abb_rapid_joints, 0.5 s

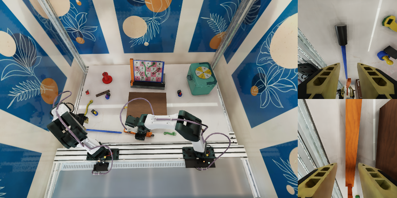R joints 71 114 77 -45 -1 -8, 126 64 29, 2 13 -99, 98 -20 0, 45. L joints 43 92 55 -62 9 -38, 179 434 60, -1 -21 -98, 99 -11 2, 37. Camera -146 7 973, 50 0 -87, -2 -100 -1
T_ROB_R: MoveAbsJ [71.3,113.9,76.5,-44.8,-1.0,-7.8], vmax, fine, tool0;
T_ROB_R: g_MoveTo 44.8;
T_ROB_L: MoveAbsJ [43.4,91.6,55.1,-62.3,8.9,-38.4], vmax, fine, tool0;
T_ROB_L: g_MoveTo 36.7;

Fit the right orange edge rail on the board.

T_ROB_R: MoveAbsJ [70.8,114.5,76.6,-44.6,-1.1,-7.7], vmax, fine, tool0;
T_ROB_R: g_MoveTo 45.7;
T_ROB_L: MoveAbsJ [43.7,91.1,55.0,-65.1,9.5,-37.9], vmax, fine, tool0;
T_ROB_L: g_MoveTo 38.0;
